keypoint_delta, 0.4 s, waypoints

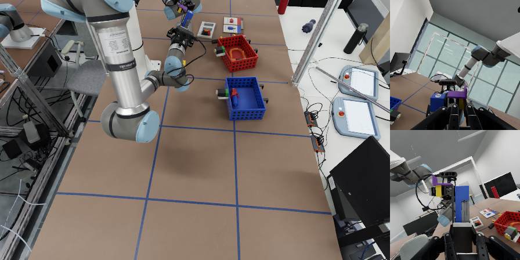R -57 684 1119, 12 2 99, 91 39 -12, 43. L -65 581 1136, -13 -1 -99, -90 -41 12, 13. Camera 1014, 1 82 58, 100 -1 0

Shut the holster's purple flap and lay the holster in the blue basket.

R501501500534513495462482505 L501490501515497497486498501
